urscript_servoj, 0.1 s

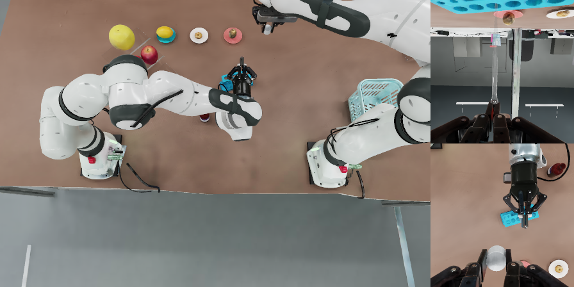R joints 42 -10 -1 -114 1 103 -139, 373 -184 395, 0 1 -100, -2 100 1, 28. L joints -82 47 -3 -95 99 90 37, 360 -109 202, 100 3 6, -2 100 -2, 4. Camera -280 -21 1177, 26 1 -96, 4 -100 0
servoj([0.7307, -0.1787, -0.0112, -1.9856, 0.0166, 1.8053, -2.4343]) # right
rq_move(175) # right
servoj([-1.4240, 0.8252, -0.0490, -1.6527, 1.7263, 1.5697, 0.6446]) # left
rq_move(242) # left

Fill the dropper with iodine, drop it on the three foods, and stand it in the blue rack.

rq_move(254) # right
servoj([-1.4255, 0.8686, -0.0480, -1.6261, 1.7317, 1.5627, 0.6239]) # left
rq_move(255) # left
